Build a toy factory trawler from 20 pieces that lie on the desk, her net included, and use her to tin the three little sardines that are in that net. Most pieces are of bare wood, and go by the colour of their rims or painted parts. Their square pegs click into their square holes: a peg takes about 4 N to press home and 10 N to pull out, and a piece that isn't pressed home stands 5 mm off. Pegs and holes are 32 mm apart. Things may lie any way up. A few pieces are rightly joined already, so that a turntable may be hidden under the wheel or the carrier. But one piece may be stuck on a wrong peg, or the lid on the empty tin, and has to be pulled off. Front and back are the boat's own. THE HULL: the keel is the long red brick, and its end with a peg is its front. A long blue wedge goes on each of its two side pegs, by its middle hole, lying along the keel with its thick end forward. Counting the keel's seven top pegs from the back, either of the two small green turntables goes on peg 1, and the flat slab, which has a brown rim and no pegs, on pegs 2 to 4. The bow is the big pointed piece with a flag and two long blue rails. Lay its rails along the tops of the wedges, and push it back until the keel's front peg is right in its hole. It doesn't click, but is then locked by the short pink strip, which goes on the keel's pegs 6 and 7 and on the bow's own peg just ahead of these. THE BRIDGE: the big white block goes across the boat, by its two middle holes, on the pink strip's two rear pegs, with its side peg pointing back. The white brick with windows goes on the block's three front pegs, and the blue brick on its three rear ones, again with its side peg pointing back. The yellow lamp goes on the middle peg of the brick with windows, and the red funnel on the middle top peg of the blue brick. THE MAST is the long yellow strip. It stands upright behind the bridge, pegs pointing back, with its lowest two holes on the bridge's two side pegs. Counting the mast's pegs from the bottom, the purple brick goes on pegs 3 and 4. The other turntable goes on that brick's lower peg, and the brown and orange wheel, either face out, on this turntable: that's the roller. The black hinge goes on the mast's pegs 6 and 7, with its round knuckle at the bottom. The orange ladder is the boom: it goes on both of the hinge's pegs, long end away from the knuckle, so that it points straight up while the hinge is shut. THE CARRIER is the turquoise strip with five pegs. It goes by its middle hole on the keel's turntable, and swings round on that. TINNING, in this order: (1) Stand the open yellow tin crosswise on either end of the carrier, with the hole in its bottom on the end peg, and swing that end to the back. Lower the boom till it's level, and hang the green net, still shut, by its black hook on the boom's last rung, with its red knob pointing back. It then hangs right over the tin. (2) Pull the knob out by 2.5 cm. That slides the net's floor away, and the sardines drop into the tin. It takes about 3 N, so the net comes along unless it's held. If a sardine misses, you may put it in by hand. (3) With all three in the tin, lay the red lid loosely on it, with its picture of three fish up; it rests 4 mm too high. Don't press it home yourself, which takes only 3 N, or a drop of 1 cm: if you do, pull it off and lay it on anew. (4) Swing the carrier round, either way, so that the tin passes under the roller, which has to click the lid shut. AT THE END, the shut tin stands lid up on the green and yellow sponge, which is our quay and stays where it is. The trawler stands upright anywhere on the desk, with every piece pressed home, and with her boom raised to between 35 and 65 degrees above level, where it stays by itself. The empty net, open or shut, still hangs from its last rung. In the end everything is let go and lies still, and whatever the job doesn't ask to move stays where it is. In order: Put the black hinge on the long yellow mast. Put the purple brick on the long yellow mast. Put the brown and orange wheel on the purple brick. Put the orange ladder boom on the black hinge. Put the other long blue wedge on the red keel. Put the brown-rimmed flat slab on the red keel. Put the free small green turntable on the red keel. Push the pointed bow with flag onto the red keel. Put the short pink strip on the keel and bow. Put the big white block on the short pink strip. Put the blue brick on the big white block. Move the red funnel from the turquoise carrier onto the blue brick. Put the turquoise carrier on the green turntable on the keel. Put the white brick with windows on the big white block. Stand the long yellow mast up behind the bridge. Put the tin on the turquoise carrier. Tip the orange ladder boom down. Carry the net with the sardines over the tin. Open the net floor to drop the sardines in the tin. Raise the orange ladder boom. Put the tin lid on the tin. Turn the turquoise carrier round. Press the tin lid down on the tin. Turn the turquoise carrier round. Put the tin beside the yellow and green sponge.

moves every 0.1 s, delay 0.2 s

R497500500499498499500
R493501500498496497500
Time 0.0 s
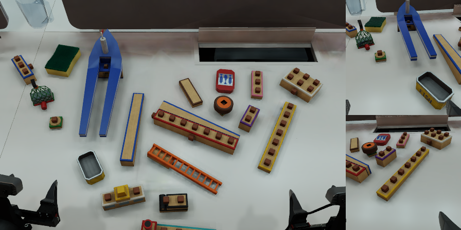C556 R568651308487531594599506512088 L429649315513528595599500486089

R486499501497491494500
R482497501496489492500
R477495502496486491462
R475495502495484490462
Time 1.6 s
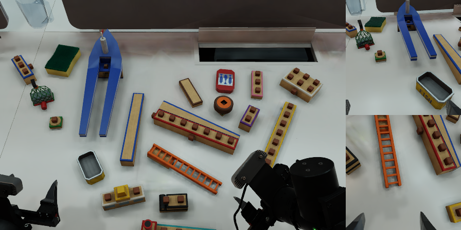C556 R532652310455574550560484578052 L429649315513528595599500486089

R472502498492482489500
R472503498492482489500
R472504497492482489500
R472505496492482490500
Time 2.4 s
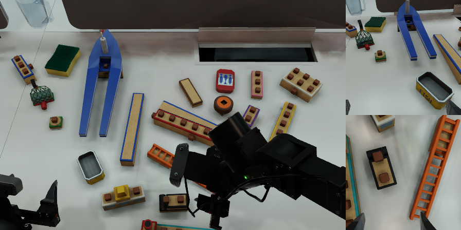C556 R510655312464592514516491598052 L429649315513528595599500486089

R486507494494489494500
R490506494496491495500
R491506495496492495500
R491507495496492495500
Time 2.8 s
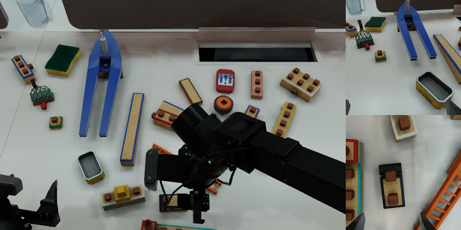C556 R503658311471596503501498600052 L429649315513528595599500486089

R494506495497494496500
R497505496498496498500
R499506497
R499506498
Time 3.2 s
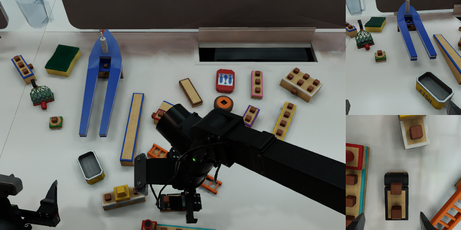C556 R500661310475597498494501600052 L429649315513528595599500486089

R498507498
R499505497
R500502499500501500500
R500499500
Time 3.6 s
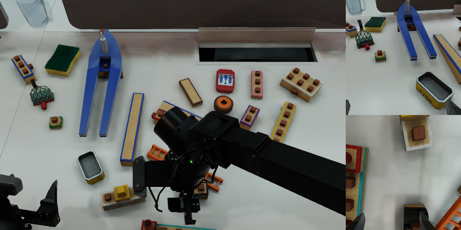C556 R499663310475597497493501600052 L429649315513528595599500486089

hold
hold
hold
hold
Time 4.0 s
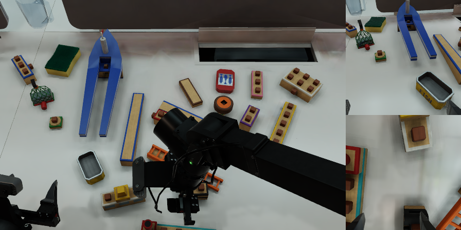C556 R499663311475597498493501600052 L429649315513528595599500486089

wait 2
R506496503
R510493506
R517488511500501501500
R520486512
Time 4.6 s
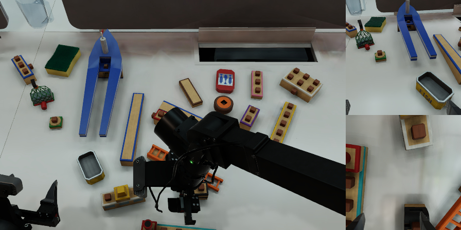C556 R500663311476597497494501600052 L429649315513528595599500486089

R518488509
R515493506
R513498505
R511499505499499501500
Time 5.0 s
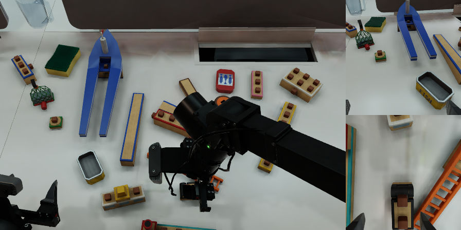C556 R508659316475597498496501600052 L429649315513528595599500486089

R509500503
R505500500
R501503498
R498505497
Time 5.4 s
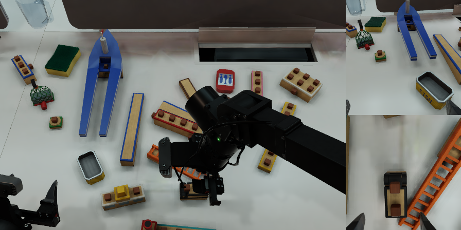C556 R511658318475597498496501600052 L429649315513528595599500486089

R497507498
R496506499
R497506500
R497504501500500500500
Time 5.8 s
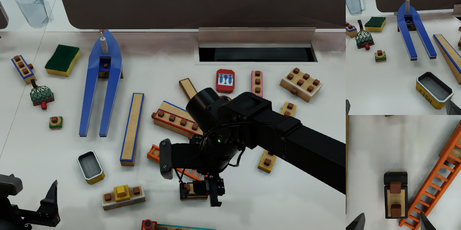C556 R511660318475597498496501600052 L429649315513528595599500486089

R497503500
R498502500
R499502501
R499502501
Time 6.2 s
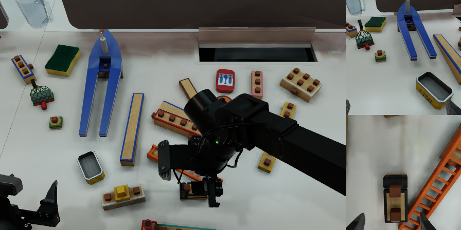C556 R510661318475597498495501600052 L429649315513528595599500486089

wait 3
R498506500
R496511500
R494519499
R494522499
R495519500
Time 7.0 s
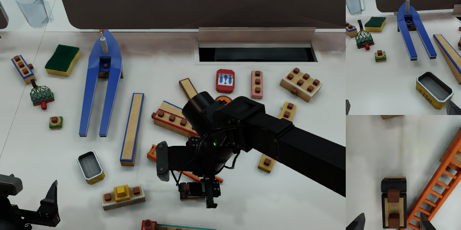C556 R509664318475597498495501600052 L429649315513528595599500486089

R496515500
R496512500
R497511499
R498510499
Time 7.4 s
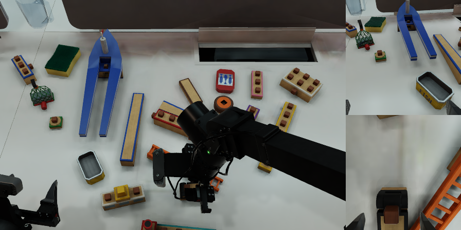C556 R507670318475597498496501600052 L429649315513528595599500486089

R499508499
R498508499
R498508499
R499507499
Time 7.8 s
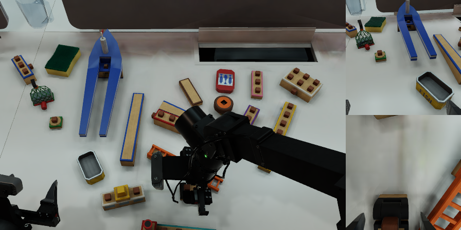C556 R506673318475597498496501600052 L429649315513528595599500486089

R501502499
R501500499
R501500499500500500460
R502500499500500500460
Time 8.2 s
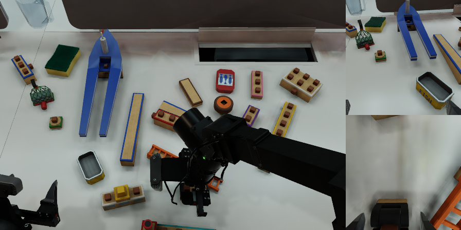C556 R506674318475597498496501600052 L429649315513528595599500486089

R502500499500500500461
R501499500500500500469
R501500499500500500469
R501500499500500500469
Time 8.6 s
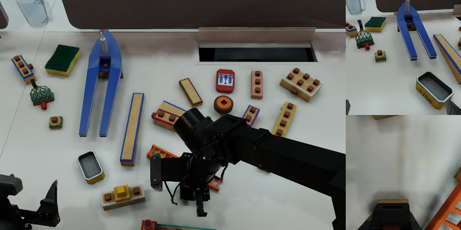C556 R506674318475597498496501600031 L429649315513528595599500486089

hold
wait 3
R501492500
R501485500
R504477502500505500490
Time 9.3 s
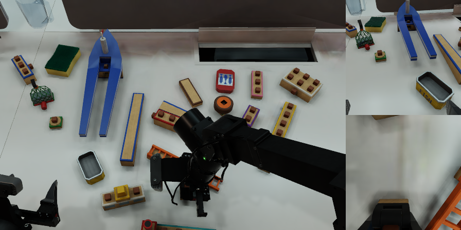C556 R506674318475597498496501600031 L429649315513528595599500486089

R508473505500509500490
R514477507500516500490
R517481508500520500490
R519486509500522500490
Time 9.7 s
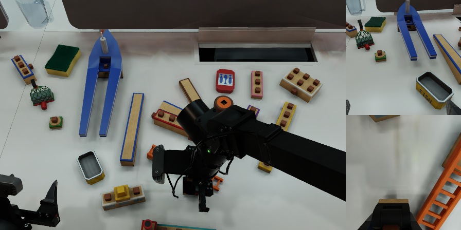C556 R509665319475597501506500600031 L429649315513528595599500486089

R520489509499522500490
R520491509499523500490
R519491509499523500490
R519492509500523500490
